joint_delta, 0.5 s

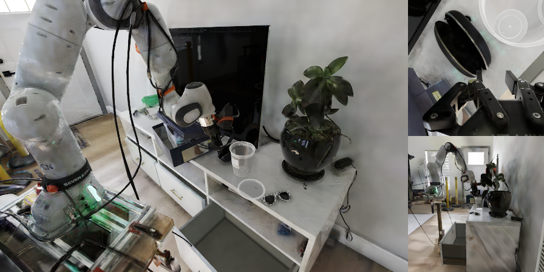R joints -27 34 -1 -132 2 184 -138, 505 -279 616, 24 -17 -96, -93 -34 -18, 42. Camera -203 -629 1168, 73 45 -52, 48 -88 -9

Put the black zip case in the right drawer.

R478533520526503516503499
